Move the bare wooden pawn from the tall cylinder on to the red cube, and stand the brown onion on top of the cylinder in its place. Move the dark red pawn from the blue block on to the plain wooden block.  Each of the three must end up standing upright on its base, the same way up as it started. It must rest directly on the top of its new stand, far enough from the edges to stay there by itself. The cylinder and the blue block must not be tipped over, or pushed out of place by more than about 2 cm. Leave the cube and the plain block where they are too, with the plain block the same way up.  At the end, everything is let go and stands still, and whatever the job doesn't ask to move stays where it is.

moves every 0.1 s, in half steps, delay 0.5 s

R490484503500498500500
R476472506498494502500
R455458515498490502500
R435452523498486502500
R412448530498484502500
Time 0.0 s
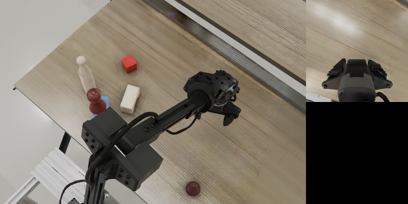C565 R533693330502600502403502524050

R398446535498482502500
R390448538496478502500
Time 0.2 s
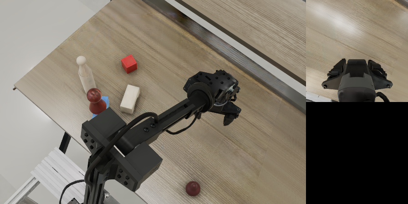C565 R532691330503600502403502524050

R388454536496480500500
R388458536496480500500
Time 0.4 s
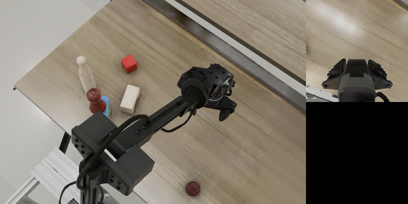C565 R526686333502600502402502518050

R388456538498480500500
R386462538498480500500
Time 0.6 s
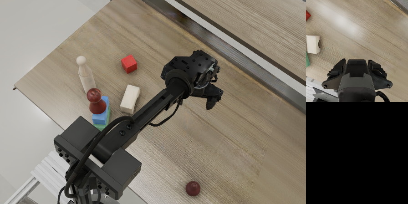C565 R517680337502600503401501513050

R384466538498478500500
R386476538498480500500
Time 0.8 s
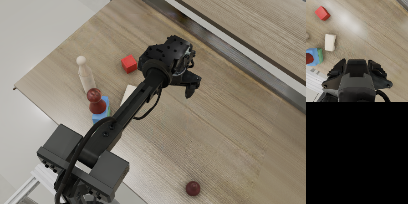C565 R506676340501600501400500506050

R386486538498480500500
R406512529494484500500
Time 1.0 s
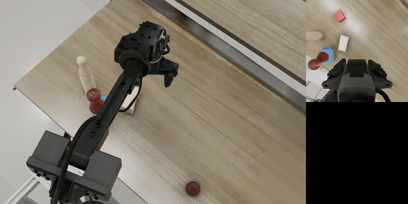C565 R495671344500600501400500500050

R423528523494486500500
R455534513494492500500
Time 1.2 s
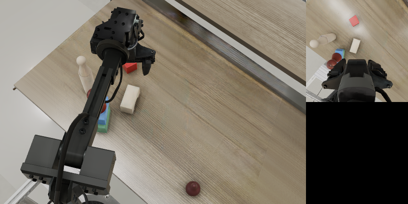C565 R483666348500600503400500493050

R476534506496494500500
R490522501
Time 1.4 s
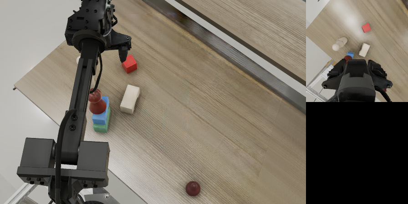C565 R473663352500600504401500487050

R494514498
R494512496
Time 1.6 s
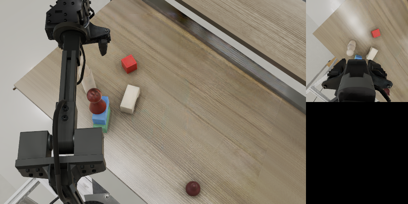C565 R465665354499600502402500481050

R494512496
R494510498
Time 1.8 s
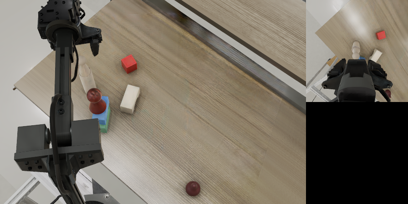C565 R463667355499600503402500480050

R494510498
R494508498
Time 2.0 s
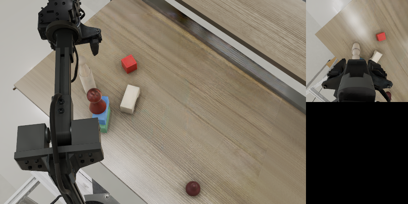C565 R463667355499600503402500479050

R496506498
R498502500
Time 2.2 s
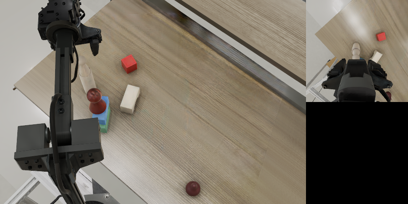C565 R463668355500600502402500479050

hold
hold
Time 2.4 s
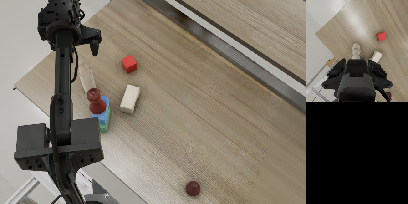C565 R463668355500600502402500479050

hold
hold
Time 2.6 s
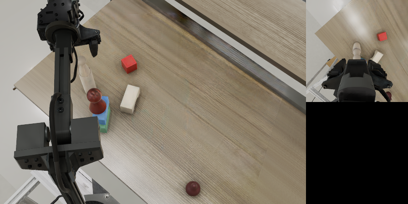C565 R463669355500600501402500479050

R502514500498502498500
R504530500
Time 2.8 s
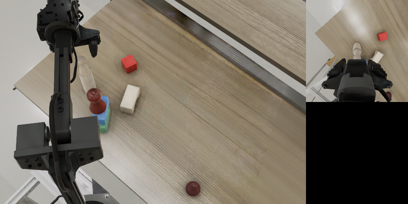C565 R462669355500600501402500479050

R504538500
R504540498
R506530498
R506520498
R504508500498502500463
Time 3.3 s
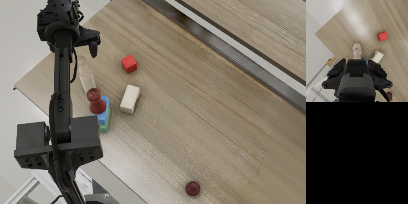C565 R462671355500600501402500479050

R504504502498500500463
R504502500498500500477
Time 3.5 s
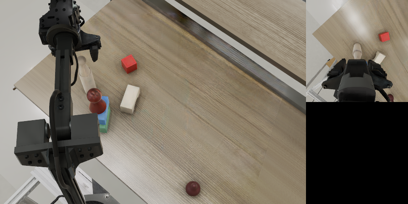C565 R462675355500600501402500479050

R504500500500500500493
R506498502500500500493
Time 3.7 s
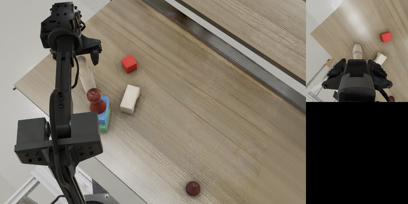C565 R462678355500600500402500479050

R504498500500500500494
R502500500500500500504
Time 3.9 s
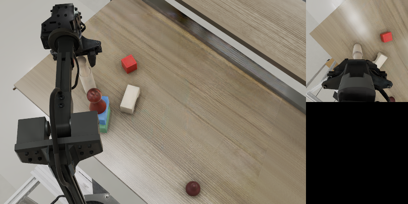C565 R462678355500600500402500479020

R502500500500500500490
hold
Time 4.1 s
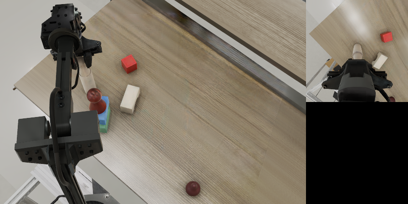C565 R462678355500600500402500479020

R502500500500500500504
hold
R500478500
R500454502
R530472522
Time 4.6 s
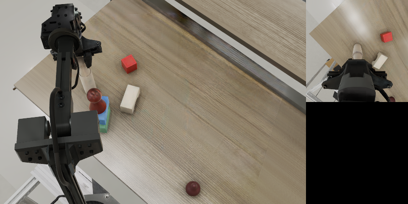C565 R462678355500600500402500479020

R555498544
R582532556
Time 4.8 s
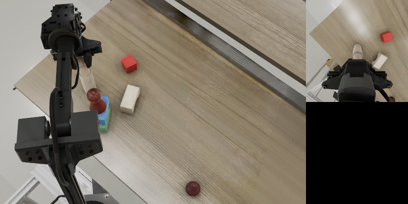C565 R462678355500600500402500479020

R593564562
R578566555
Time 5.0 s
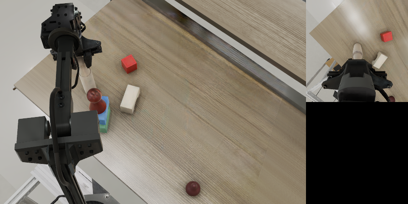C565 R462676355500600498402500479020

R563558546
R540540531
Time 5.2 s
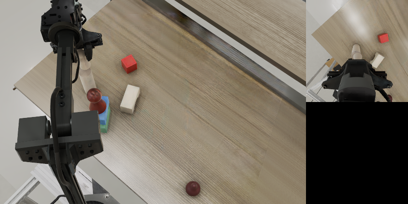C565 R466673359500600502402500479020

R523528520
R511514509
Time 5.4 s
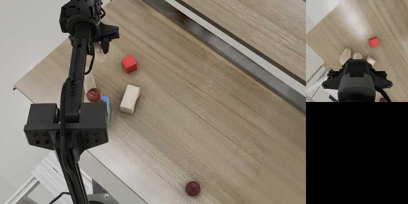C565 R476679365500600499402500479020

R504504506
R504498504
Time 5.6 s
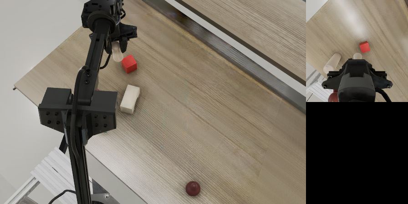C565 R482685369501600498402500480020

R504498504
R504498504
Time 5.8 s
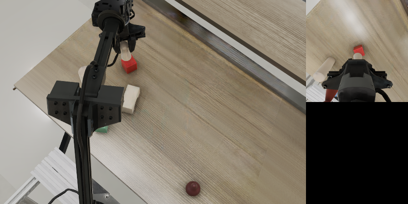C565 R485689371501600498402500480020

hold
hold
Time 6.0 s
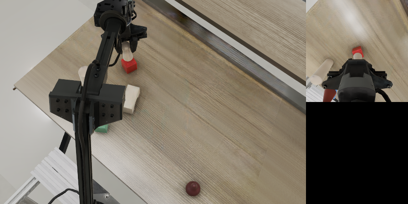C565 R485689372501600498402500480020

hold
hold
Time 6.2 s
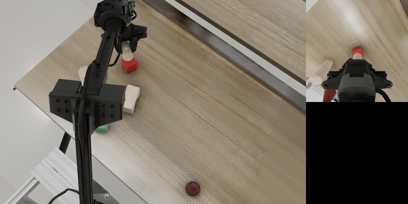C565 R485689372501600498402500480020

R500514496
R497530490
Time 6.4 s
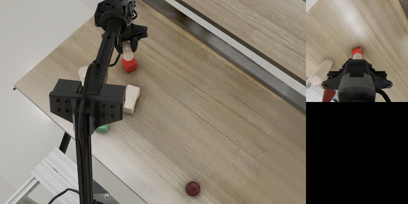C565 R485689372501600498402501480020

R497530486
R499524488
R500518494
R498514494
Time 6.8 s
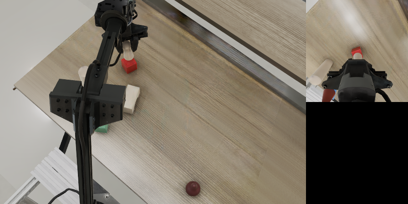C565 R486689373501600501402501480020

R500510494
R500508494
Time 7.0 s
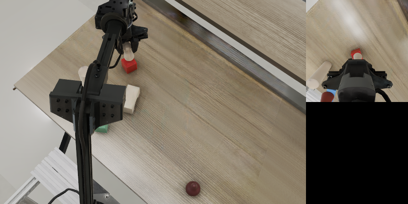C565 R485692372501600500402501479020

R500508494
R500508494
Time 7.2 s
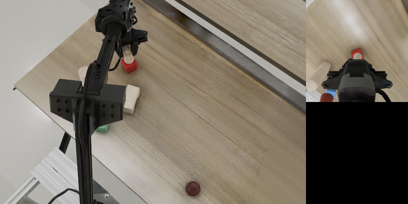C565 R485693372501600501402501479020

R500508494
R500506496
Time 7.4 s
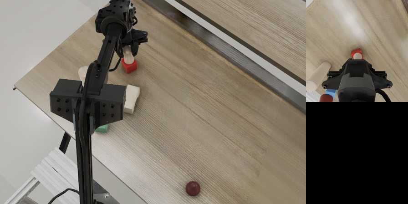C565 R485693372501600501402502479020

R500506496
R500506496
R500504496
R500504498
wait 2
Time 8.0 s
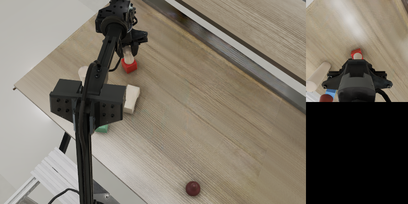C565 R485693372501600501402502479020

R500502498498500500514
R500500498498500500514
R498502500498500500509
R500488506
R498488506
R500492504
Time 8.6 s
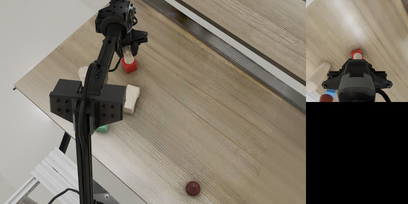C565 R485694371501600500402501479023

R500494504
R500472504502502500517
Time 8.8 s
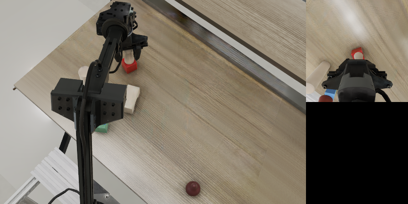C565 R485696370501600498402500479032

R498448504502500500517
R493424490500500500509
R489404481
R468408444
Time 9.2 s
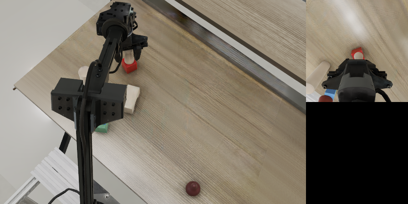C565 R485696370501600498402500479032

R452418411
R438438386500500502500
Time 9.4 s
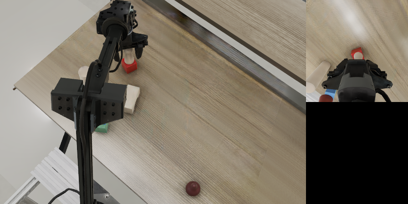C565 R485693370501600497402500480047

R434456382
R447482399
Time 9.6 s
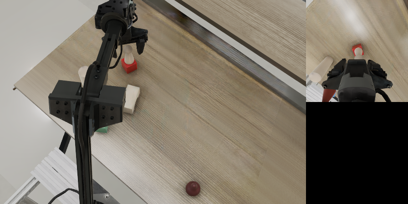C565 R485684368500600496402500480048

R456502419
R472518450
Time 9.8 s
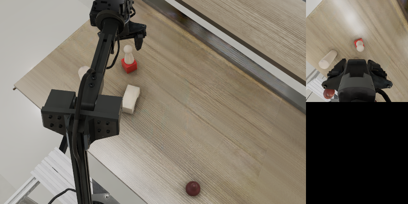C565 R482676361500600499402500481048

R484524477
R491516493
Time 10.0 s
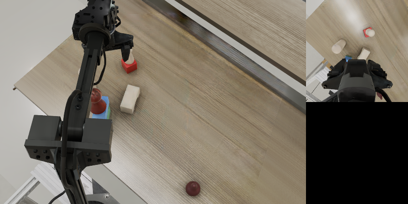C565 R476671349500600498402499481048

R494504494
R494500498
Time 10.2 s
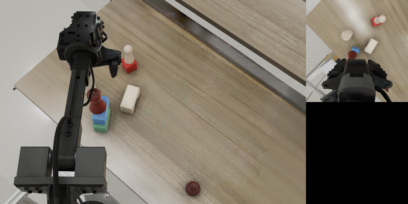C565 R471671340499600497402499481048

R494500498
R494500498
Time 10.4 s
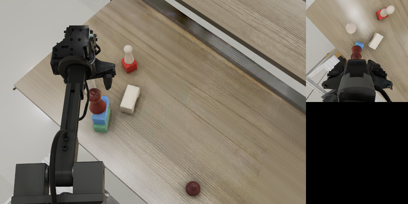C565 R470674338500600497402499481048

R494500498
hold
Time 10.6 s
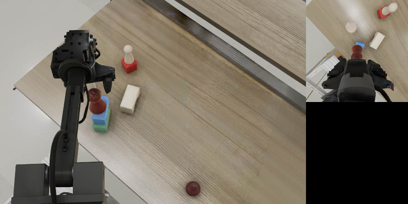C565 R470674337500600497402499480048

hold
hold
hold
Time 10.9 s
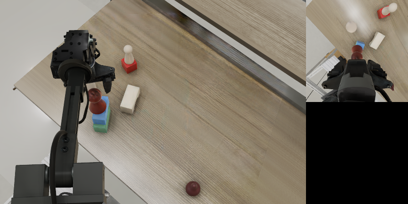C565 R470674337500600497402499480048

R504518502502498500500
R506536504504496500500
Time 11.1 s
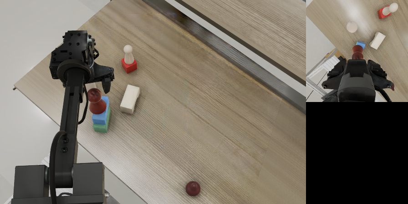C565 R469674337500600497402499480048

R508546499
R508546499
R506536498
R506530498
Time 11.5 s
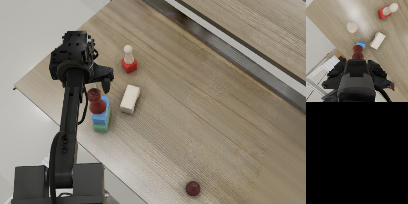C565 R469675338499600499402499480048

R508516499496500500474
R508508497496500500474
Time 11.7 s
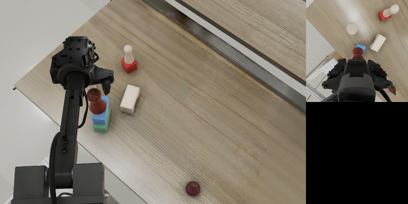C565 R469678338499600502402500480048

R506506498498500500485
R506506500498500500493
